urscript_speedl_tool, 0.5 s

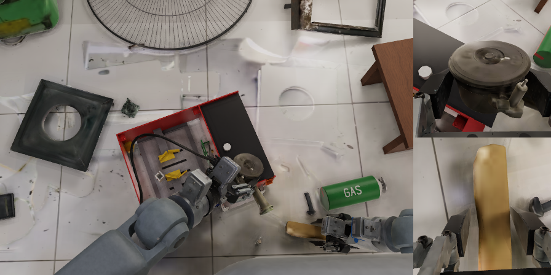R 274 1156 101, -50 86 9, 17 -1 99, 45. L 93 1003 233, 60 62 50, 73 -17 -66, 68. Camera 1183, 0 96 30, 100 0 0

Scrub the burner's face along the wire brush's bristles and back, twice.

speedl(in_tool([0.012, 0.009, -0.074, -0.01, 0.02, 0.02]), a=5) # right
rq_move(129) # right
speedl(in_tool([0.000, 0.000, 0.000, 0.00, 0.00, 0.00]), a=5) # left
rq_move(187) # left
